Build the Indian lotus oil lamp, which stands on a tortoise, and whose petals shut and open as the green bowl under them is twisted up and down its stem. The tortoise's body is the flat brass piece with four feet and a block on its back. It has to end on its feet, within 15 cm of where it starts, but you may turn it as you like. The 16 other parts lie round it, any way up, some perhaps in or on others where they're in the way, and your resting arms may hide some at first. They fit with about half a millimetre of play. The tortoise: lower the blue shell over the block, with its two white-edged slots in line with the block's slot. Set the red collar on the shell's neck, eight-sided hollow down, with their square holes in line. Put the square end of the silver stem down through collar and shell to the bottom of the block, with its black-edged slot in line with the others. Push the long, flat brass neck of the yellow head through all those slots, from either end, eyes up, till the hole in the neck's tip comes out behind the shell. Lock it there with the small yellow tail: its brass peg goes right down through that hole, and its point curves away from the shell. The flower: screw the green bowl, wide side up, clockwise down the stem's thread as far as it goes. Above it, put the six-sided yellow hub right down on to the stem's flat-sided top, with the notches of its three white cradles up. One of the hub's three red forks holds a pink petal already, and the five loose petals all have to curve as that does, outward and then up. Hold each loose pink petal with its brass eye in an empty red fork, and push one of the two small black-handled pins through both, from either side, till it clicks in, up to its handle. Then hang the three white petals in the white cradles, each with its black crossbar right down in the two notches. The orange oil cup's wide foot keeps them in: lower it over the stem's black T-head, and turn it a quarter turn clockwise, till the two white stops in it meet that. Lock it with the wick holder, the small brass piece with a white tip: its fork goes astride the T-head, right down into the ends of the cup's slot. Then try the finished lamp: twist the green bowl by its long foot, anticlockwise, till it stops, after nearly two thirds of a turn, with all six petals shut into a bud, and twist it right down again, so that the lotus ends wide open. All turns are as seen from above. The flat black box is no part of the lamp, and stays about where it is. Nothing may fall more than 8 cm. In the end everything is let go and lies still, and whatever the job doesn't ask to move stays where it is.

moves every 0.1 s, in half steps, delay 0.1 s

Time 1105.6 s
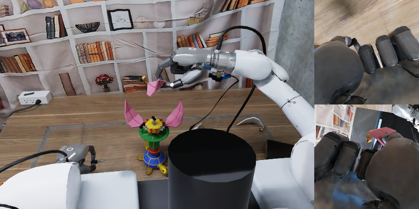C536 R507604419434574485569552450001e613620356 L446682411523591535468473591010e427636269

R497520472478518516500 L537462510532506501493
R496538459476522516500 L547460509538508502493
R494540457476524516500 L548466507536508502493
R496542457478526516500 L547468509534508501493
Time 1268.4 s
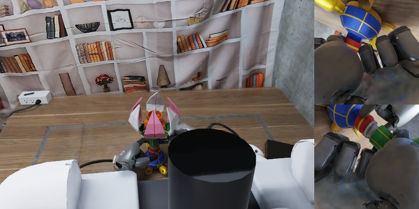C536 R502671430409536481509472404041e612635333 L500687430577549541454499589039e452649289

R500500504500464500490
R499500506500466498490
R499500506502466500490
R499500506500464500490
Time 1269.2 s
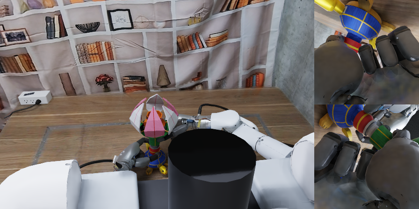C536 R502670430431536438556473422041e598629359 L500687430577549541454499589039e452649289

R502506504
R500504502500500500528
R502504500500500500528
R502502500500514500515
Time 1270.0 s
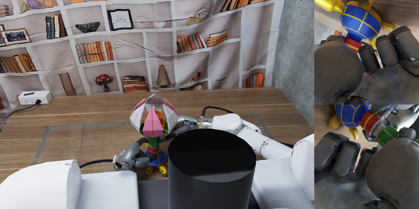C536 R503672433422537450542472414063e604630353 L500687430577550541454499589039e452649289

R491490485500532502500
R491492485500532502500
R491490487502534502500
R491490487502534502500
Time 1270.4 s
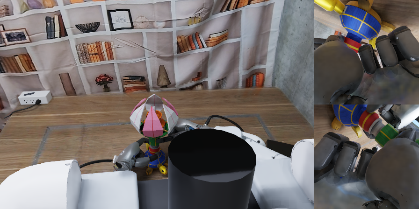C536 R503672432412537471519472406063e611633339 L500687430577550541454499589039e452649289

R489488487500532502500
R491488489500532502500
R491488491502534502500
R489494487500534502500
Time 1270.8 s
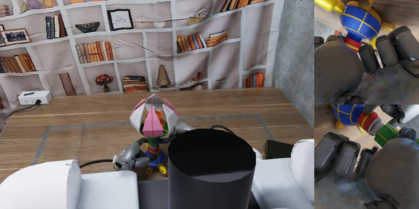C536 R503671432407537495494473404063e611637328 L500687430577550541454499589039e452649289

R485496484500534504500
R487496487500534504500
R487496487500534502500
R491496491500534502500
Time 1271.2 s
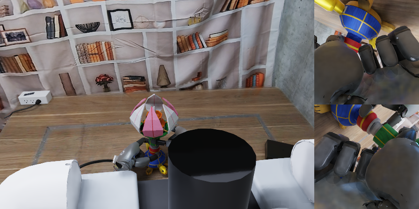C536 R503671431409537520469473409063e604643319 L500687430577550541454499589039e452649289

R489496493498534504500
R491500493498518502500
R491498491
R498498500500500500463
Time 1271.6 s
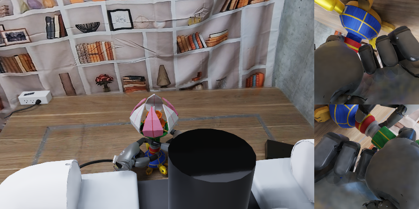C536 R501671430414537536453472416063e595647313 L500687430577550541454499589039e452649289

R498496500500500502463
R498496500502500502489
R498496500502500500489
R498496500500500500489
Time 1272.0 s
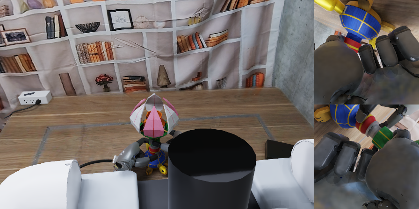C536 R501671430414537536453472416042e595647313 L500687430577549541454499589039e452649289

R500496502
hold
hold
hold
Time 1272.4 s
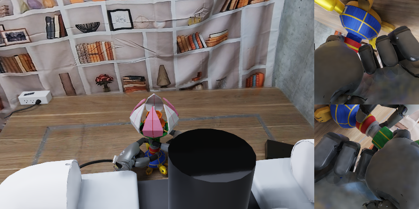C536 R502671430414537536453472416042e596647314 L500687430577549541454499589039e452649289

R500496502500484500490
R502494504502468500490
R503492506502462500490
R505494507502462500490
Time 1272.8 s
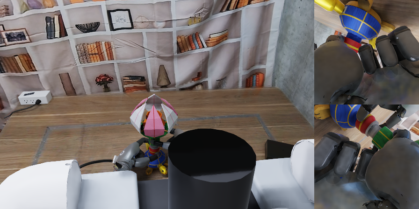C536 R502671430410537523466472410042e602644317 L500687430577549541454499589039e452649289

R505494507502462500490
R505494507502464500490
R502496504500470500490
R498498500500476500490
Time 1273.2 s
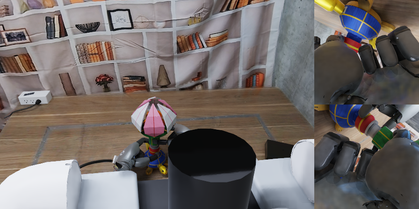C536 R502671430407537498491472404042e611638326 L500687430577549541454499589039e452649289

R498498500502480500490
R500498500502480500490
R500498500500480500490
R500498502500480500490
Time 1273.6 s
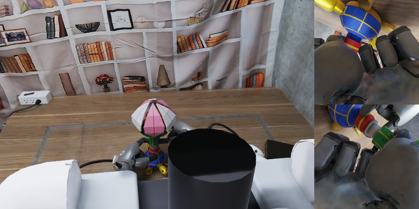C536 R502670430408537484505473404042e612635332 L500687430577549541454499589039e452649289

R498496502500480500490
R500500500500500500490
R500500500500500500490
hold
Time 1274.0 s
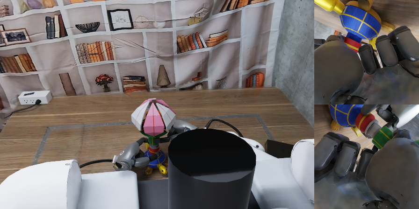C536 R502670431410537478512472405042e612634335 L500687431577549541453499588039e452649289

hold
hold
hold
R500496500500514502490
R498494502502530502490
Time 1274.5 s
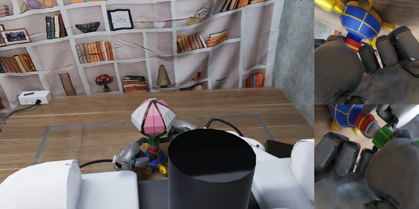C536 R502670431410537478512472405042e612634335 L500687431577549541453499588039e452649289

R498494498500536502490
R498494498500536502490
R496496496502536500490
R495498491500536500490
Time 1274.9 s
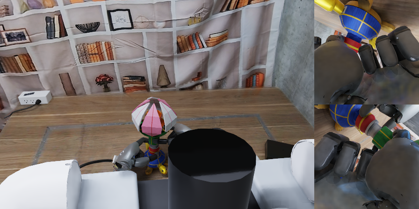C536 R502671430407537501488472405042e610638326 L500687431577549541453499588039e452649289

R495498493500536502490
R495498493500534502490
R494498495500534500490
R494498497500536500490
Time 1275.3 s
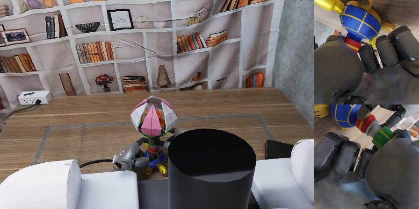C536 R501671430410537525464473411042e602644318 L500687431577549541453499588039e452649289

R494496495500520502490
R496496496
R500496500502500500528
R500494500502500500528
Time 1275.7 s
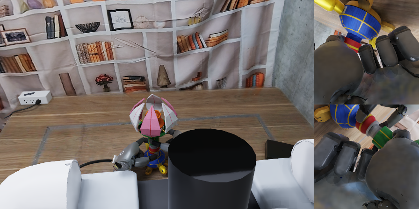C536 R501671430414536535454472416045e595647314 L500687431577549541453499588039e452649289

R500498500500500500515
R502506498
R502504500
hold
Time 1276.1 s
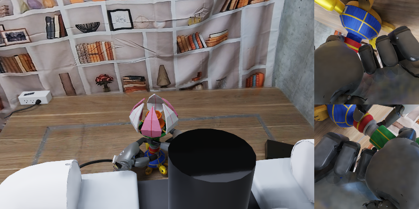C536 R501670430414536536454473416064e596647314 L500687431577549541453499588039e452649289

hold
R504500502500486500500
R509498507500470500500
R517494516502466498500
R515494516504468498500
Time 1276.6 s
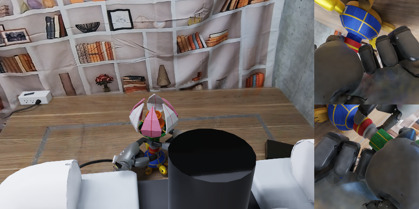C536 R500670429409536522467471410064e602644317 L500687431577549541453499588039e452649289

R511498511502466498500
R511502511500466498500
R509500511502468498500
R505504507502466498500
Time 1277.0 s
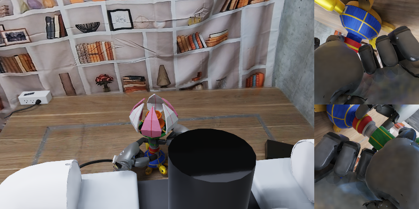C536 R501670430406535498491472404064e610638326 L500687431577549541453499588039e452649289

R507506507500466498500
R509506509500466498500
R507502511502466498500
R505502513502466498500
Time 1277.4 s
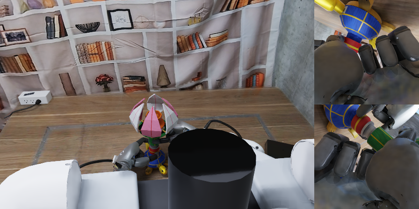C536 R501669429410535474517473405064e612634336 L500687431577549541453499588039e452649289

R505504513500466498500
R505504513500466498500
R507504515500468498500
R507504513500468498500
